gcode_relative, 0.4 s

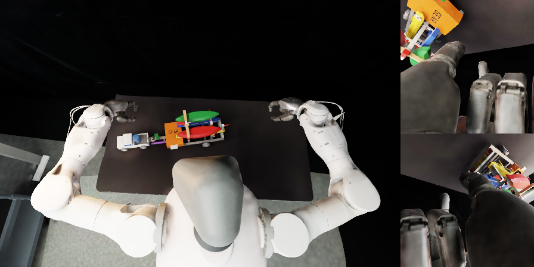R 518 -300 223, -5 36 -93, -100 -9 2, 30, tips -44 -78 194, -39 -117 197, -20 -80 98, 0 -81 92, 18 -88 81. L 489 389 219, 2 -35 -94, 99 12 -2, 33, tips -43 76 191, -41 121 197, -16 79 100, 3 80 94, 21 85 83. Camera 67 45 1156, 34 1 -94, 4 -100 0

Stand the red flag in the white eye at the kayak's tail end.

M2
